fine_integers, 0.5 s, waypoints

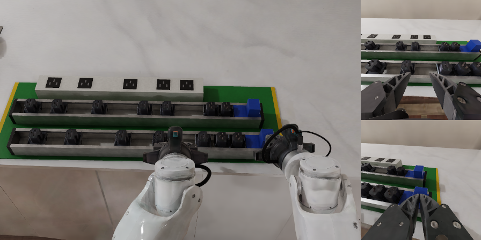R 548 -256 88, 83 13 -54, 15 -99 0, 0. L 524 -11 85, 79 -1 -61, -1 -100 0, 41. Camera -4 -1 884, 61 -2 -79, -2 -100 2
54849,-25630,8844,-26877,-2098,-14640,0,52371,-1114,8494,28126,-178,13794,4065

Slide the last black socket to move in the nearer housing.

53966,-25816,6793,-27263,-2072,-13979,0,52134,-8532,8321,28091,-281,13686,3965
